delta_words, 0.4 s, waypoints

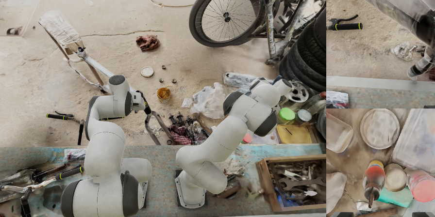R 633 1123 602, -24 96 -12, 40 -2 -92, 49. L -180 937 494, 2 100 -2, 100 -2 7, 78. Camera 1390, 1 88 48, 100 -2 0

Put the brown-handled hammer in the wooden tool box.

R left 184 down 71 away 90 tipaway 1 ccw 9 tipright 2 close 1
